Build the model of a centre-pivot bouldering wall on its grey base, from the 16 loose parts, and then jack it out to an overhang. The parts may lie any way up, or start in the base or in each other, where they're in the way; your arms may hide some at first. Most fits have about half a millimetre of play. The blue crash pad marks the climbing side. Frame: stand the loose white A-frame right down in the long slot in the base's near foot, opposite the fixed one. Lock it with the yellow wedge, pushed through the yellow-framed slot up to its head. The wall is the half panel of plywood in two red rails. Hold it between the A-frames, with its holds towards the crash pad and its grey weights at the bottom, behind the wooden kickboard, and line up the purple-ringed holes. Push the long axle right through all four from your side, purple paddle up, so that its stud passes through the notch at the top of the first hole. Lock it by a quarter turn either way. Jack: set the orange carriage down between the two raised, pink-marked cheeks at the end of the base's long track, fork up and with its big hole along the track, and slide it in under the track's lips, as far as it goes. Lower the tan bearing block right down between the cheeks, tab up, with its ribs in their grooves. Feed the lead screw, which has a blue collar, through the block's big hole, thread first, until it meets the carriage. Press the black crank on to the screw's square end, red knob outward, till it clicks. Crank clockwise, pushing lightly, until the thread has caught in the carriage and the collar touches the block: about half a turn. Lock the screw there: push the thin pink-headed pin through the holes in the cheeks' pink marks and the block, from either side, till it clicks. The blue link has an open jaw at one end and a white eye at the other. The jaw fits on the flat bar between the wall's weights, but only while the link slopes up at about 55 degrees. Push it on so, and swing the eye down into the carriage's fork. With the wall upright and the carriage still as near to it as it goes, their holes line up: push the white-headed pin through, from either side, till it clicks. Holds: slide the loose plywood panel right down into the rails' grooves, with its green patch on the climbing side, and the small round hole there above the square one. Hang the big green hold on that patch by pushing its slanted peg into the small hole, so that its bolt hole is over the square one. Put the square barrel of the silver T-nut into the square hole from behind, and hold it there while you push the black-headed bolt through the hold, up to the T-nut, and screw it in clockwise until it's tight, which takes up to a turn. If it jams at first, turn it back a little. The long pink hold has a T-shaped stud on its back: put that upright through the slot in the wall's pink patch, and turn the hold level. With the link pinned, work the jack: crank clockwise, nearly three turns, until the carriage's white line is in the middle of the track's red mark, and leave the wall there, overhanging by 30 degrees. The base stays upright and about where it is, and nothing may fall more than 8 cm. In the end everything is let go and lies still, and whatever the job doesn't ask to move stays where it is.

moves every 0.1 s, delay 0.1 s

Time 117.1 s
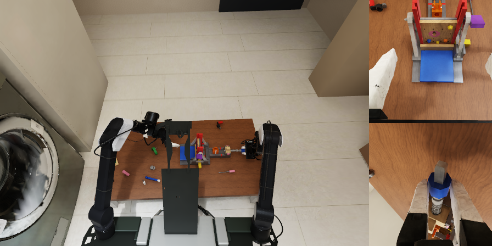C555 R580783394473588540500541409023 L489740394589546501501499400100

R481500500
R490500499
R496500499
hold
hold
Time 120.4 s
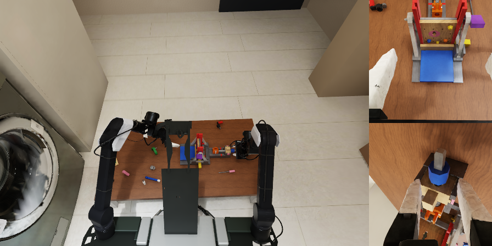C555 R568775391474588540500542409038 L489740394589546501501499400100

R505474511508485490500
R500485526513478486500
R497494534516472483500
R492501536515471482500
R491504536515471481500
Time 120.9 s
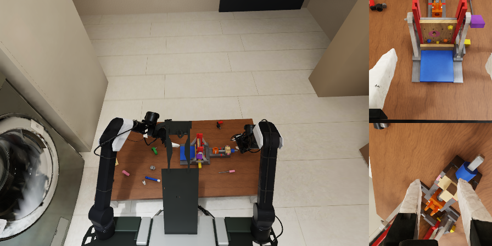C555 R569769402478584549548553430038 L489740394589546501501499400100

R489503537515471481500
R488503537515472481500
R486504537515472480500
R485505536515472479500
R484506535515473478500
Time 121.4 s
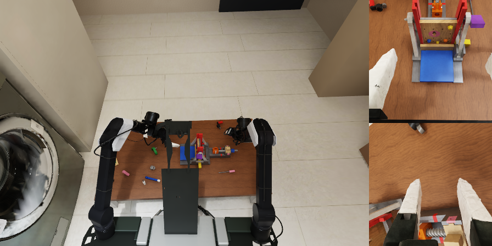C555 R564770420479578559591537483038 L489740394589546501501499400100

R483507535515474478500
R482510533513476480500
R482514530511479482500
R486521525508487487500
R490526520505493493500
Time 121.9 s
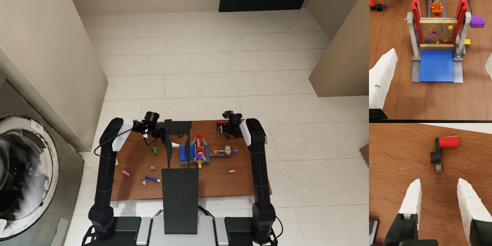C555 R557774434480571567597505524038 L489740394589546501501499400100

R495524513502496496500
R498518509
R499508505
R500502503
hold
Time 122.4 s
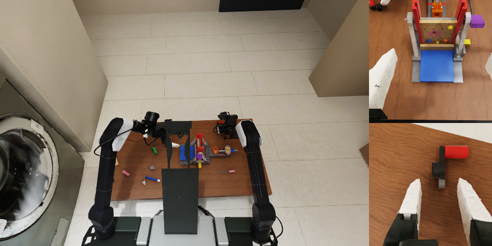C555 R555782440479570568596500529038 L489740394589546501501499400100

hold
hold
hold
R500506503
R499512506
R498520509499501500500
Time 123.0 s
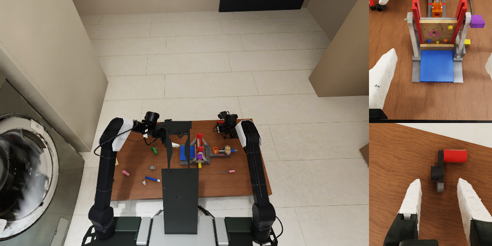C555 R555782441480569569596500529038 L489740394589546501501499400100

R497525510498502500500
R497520508
R497514506
R498507504500500501462
R499502502500501501462
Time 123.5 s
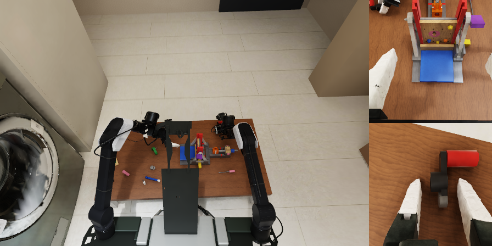C555 R554791444481571568596500528031 L489740394589546501501499400100

R500500500500501500478
R500500500500500500485
R500500500500500500485
R500500500500500500485
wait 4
R500493499
R501487499
R500474499500499500490
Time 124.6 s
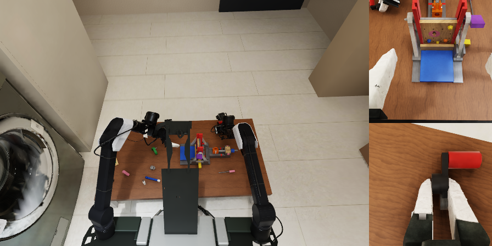C555 R554790444481571567596500527016 L489740394589546501501499400100

R499465498500498499490
R495462484497488495490
R491465469494479492490
R492473457492475493490
R493480451492473493490
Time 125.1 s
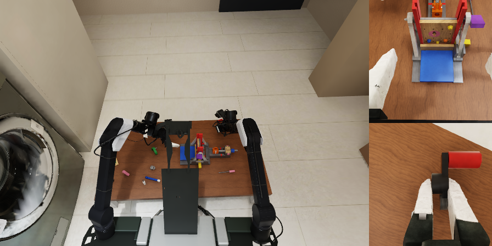C555 R551775434472578556585494552016 L489740394589546501501499400100

R494485446493474494490
R493487444493474496490
R494488443494473498490
R494488443494474499490
R495489441495475501490
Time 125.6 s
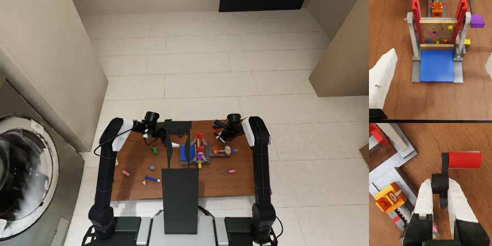C555 R546769410457584532553495585016 L489740394589546501501499400100

R495489441496475502490
R496491439496476503490
R496492439497476505490
R497495438497477507490
R497498438497478508490
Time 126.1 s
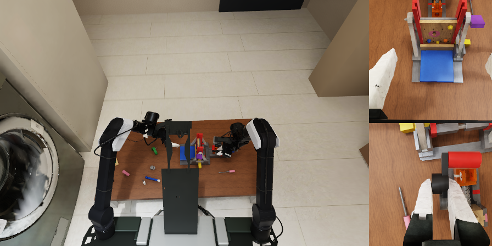C555 R542764378442581502505501600016 L489740394589546501501499400100

R497510440498479508490
R497521441498480509490
R499536451498485508490
R500546460497491506490
R501545474498496503490
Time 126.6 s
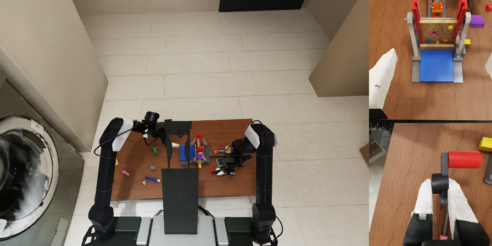C555 R540776353433572483473498596016 L489740394589546501501499400100

R502540482498498501490
R501529492
R501521497
R501515499
R501512502
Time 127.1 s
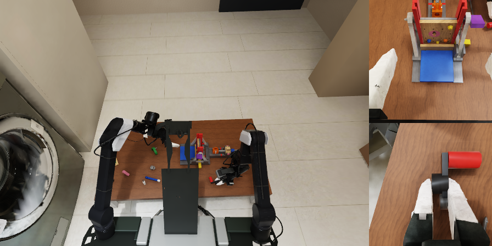C555 R540789348433571480471500596016 L489740394589546501501499400100

R500507501
R500503501
hold
hold
R500500501500500501515
R501500501500500501515
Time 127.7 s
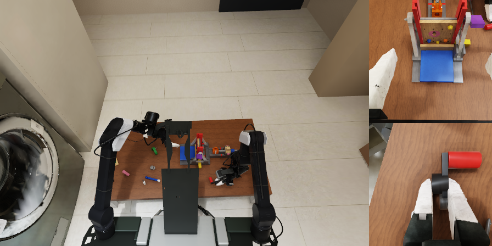C555 R540791349432571480471500596017 L489740394589546501501499400100

R501500501500500500512
hold
R505494501
R510488502
R517481507
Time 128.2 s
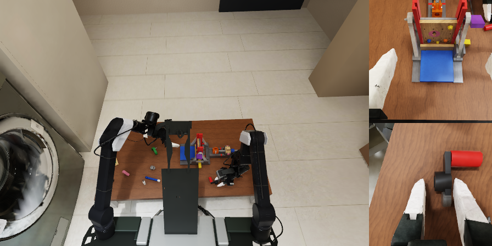C555 R542789349432571479471500596030 L489740394589546501501499400100

R521476510
R514477506493507491540
R505479500484513483540
R494483493481518478536
R489489490480523473517
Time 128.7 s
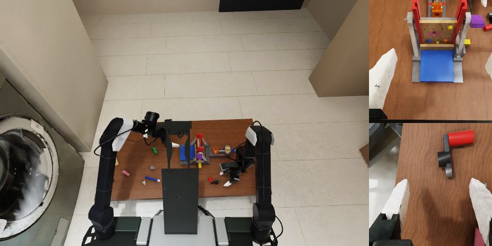C555 R548780349445580476493525597074 L489740394589546501501499400100

R487491490484525472507
R488492492488526472500
R489490495494528474500
R489490497498529476500
R490489500502530479500
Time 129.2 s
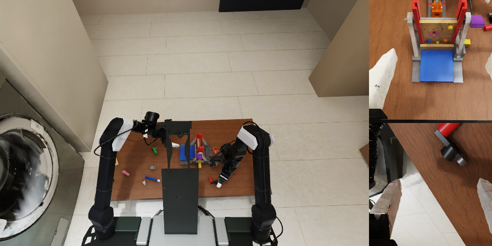C555 R544777346477595479560531574081 L489740394589546501501499400100

R491489502505530481500
R492491503508529485500
R491493503510527488500
R494507501508520492500
R494519499506513496500
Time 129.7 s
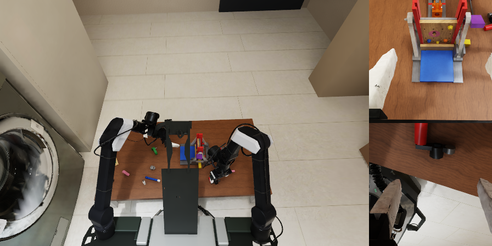C555 R540774348497600498594504534081 L489740394589546501501499400100

R500522497502507497500
R502519495
R501510498
R501503499
hold
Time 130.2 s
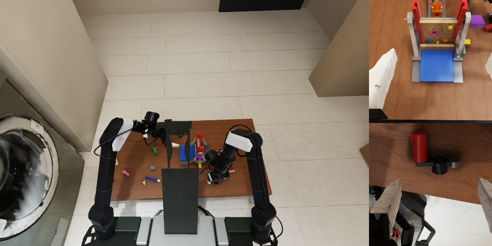C555 R540781347500600500596500528081 L489740394589546501501499400100

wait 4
R500506501
R499511503
R499519502
R499524501
R499521500
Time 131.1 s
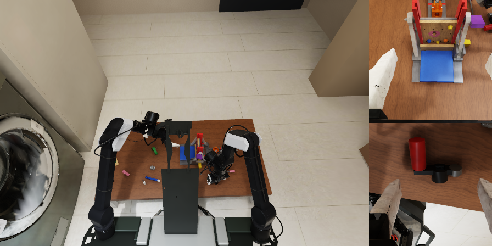C555 R540787348500600501596500528081 L489740394589546501501499400100

R500515501
R499507501500501500460
R499502503501501500460
R499500502501500500460
R498500502501500500460
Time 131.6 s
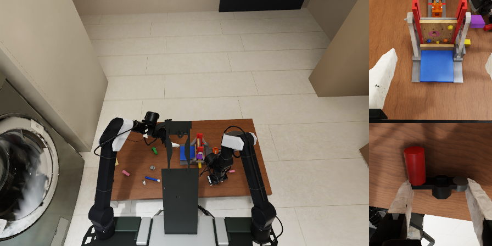C555 R540791348500600500596500528055 L489740394589546501501499400100

R499500502501501500460
R499500502500501501460
hold
hold
hold
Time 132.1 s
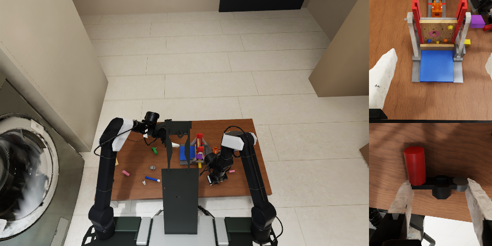C555 R540791348500600500596500528055 L489740394589546501501499400100

hold
R500493499
R500485498
R499472502
R497463504
R500453516501508500490
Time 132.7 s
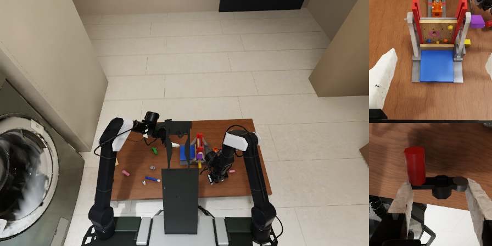C555 R540784348500600499596500527055 L489740394589546501501499400100

R503447524501517500490
R512454534501526500490
R519465539500531500490
R527480540500534499490
R530489540500535499490
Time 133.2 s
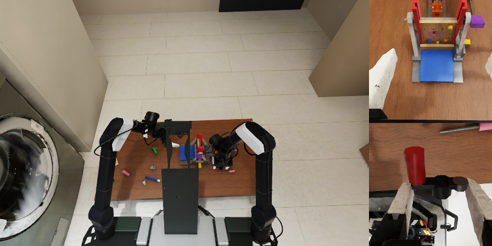C555 R545764360500600497599499487055 L489740394589546501501499400100

R534495538500536498490
R537498538501536498490
R540501534501534498490
R542503533502534498490
R544506530502534499490
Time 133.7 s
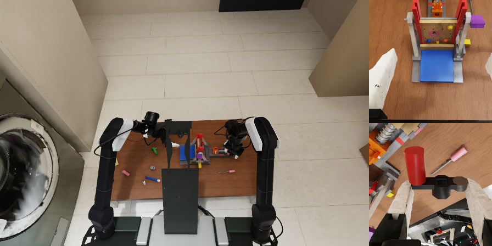C555 R564762380501600499567499426055 L489740394589546501501499400100

R546508529502533499490
R549513526502532498490
R548518525503532498490
R539530519503529499490
R530539515503525499490
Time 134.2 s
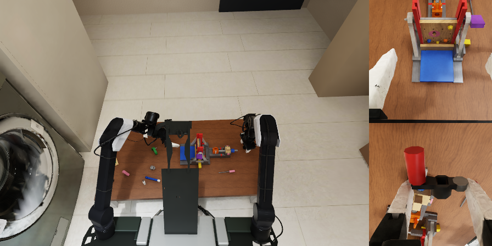C555 R586769393502600503515503401055 L489740394589546501501499400100

R507540505501516500490
R488537499500508500490
R478523495
R478511496
R483502499
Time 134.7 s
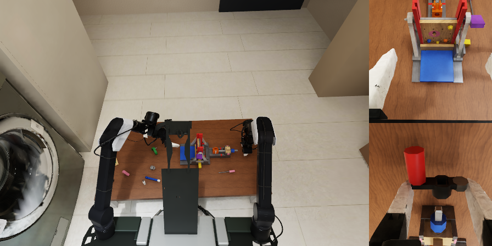C555 R583783393503600503499503400055 L489740394589546501501499400100

R486500501
R492499500
R497500500
hold
hold
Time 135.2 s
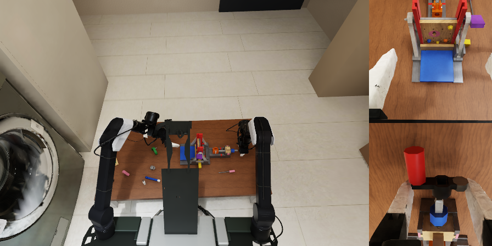C555 R579784394503600503499503400055 L489740394589546501501499400100

R499500500
R499500500
R498500500500500499490
R497500501500500498490
R496500501500500498490
R496500501
R496500500
R496500500
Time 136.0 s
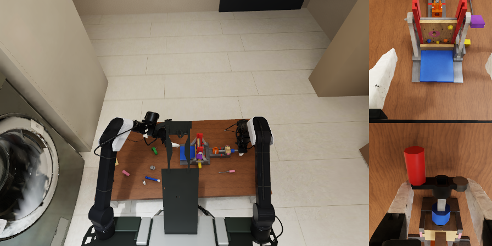C555 R578783394505600504499504400055 L489740394589546501501499400100

R496500500
R495500499
R495500500
R494501499
R496501499
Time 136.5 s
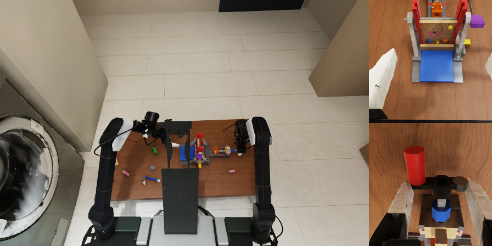C555 R576783394506600504499504400055 L489740394589546501501499400100

R497500499
R498500499
hold
R498501499
R498501499
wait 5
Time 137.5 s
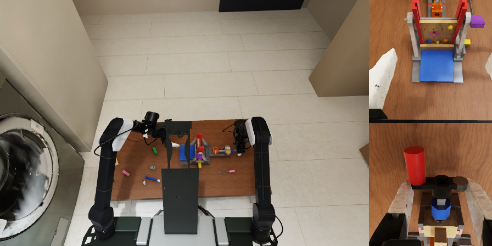C555 R576783394506600504499504400055 L489740394589546501501499400100

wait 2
R498500500
R495500500
R492500501
R490500501
R491500501
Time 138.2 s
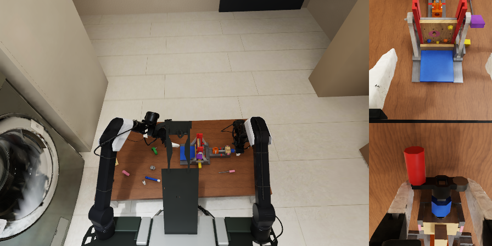C555 R573783394506600504499504400055 L489740394589546501501499400100

R492500501
R496500502
R497500501
R497500501
R497500501
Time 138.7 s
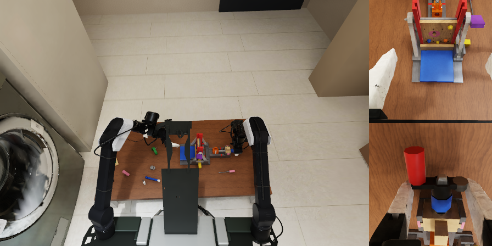C555 R572783394507600504499504400055 L489740394589546501501499400100

R497500501
R497500501
R497500501
R497500501
R497500500
R497500500
R498500500
R498500500
R498500500
R498500500
R498500500
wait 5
R499500500500500500515
R498500500500500500515
R499500500500500499512
R512500501500502496500
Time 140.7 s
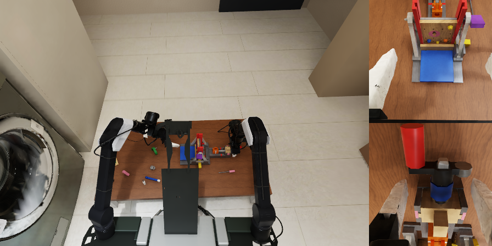C555 R567783394503600503501503400068 L489740394589546501501499400100

R513493501500502497500
R510486501
R505477500
R503469501
R506472503498499505468
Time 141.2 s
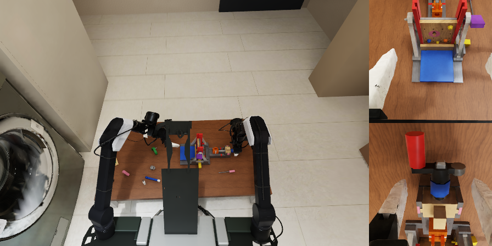C555 R570777394505600503499503400068 L489740394589546501501499400100

R510478504495498511468
R522490509495499519482
R528500510494500526500
R534504510497503524500
R533503511501505522500
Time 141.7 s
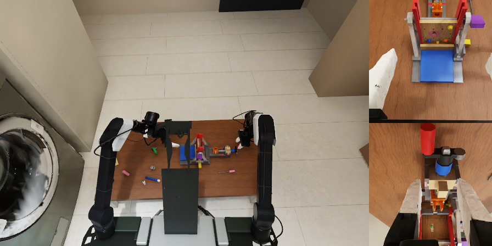C555 R576771397466594496504497400038 L489740394589546501501499400100

R522509508502504516500
R513517507502504509500
R501517501501502504500
R496515498
R497506497
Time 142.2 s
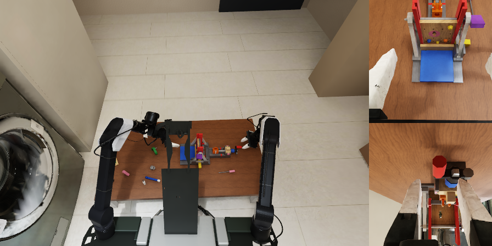C555 R581776400450587501498500400038 L489740394589546501501499400100

R498501498
hold
hold
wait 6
R498505500
R496509500
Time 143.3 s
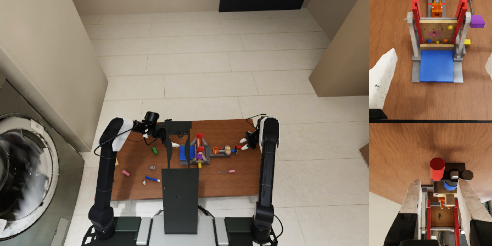C555 R581777399450587501499501400038 L489740394589546501501499400100

R493513499
R491515499
R492515498
R494512498
R497507499499499501463
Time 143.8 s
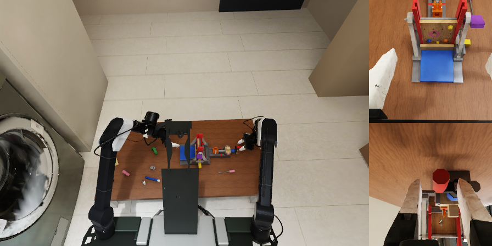C555 R578782400450587501499501400038 L489740394589546501501499400100

R498504499499499501463
R499502500500500500479
R499501500500500500486
R499501499500499500486
R499501499500499500486
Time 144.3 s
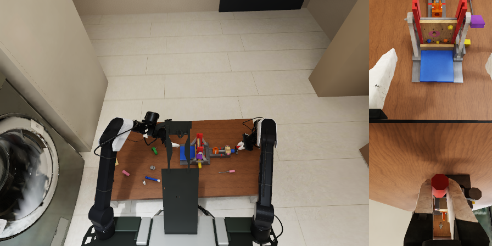C555 R577783400450587501499500400015 L489740394589546501501499400100

hold
hold
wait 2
R498505498
R496511497
R496513493
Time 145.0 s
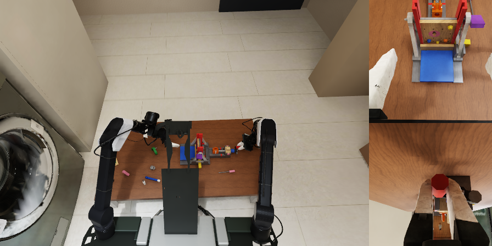C555 R577785399451587501500501400015 L489740394589546501501499400100

R496513489
R498509486
R498505486
R498502487
R498500485
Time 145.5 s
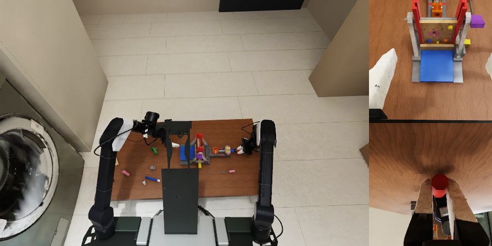C555 R577789395451587502500502400015 L489740394589546501501499400100

R498496484
R498492484
R497486486
R497481489
R497481497
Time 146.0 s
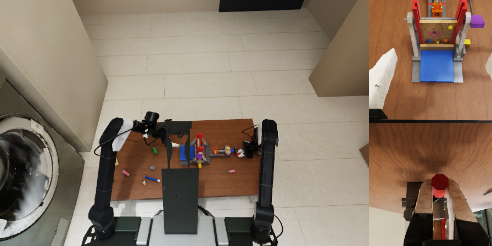C555 R576785388452587501499501400015 L489740394589546501501499400100

R498483502
R498490503
R498494503
R498497502
R498498502
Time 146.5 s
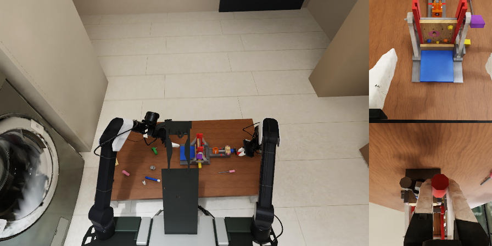C555 R576781388452587500499500400015 L489740394589546501501499400100

R498498502
R498498502
R498498502
R498498502
R498498501
R498499501
R498499500
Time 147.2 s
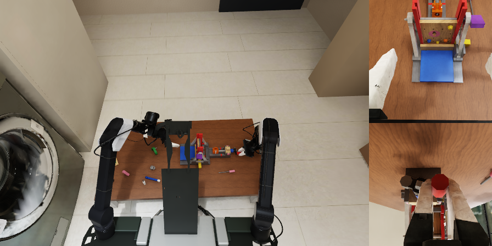C555 R576781388451587500499500400015 L489740394589546501501499400100

R498499500
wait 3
R499500500500500501516
R499500500500500501516
R501501500500500499512
R508503498499501497500
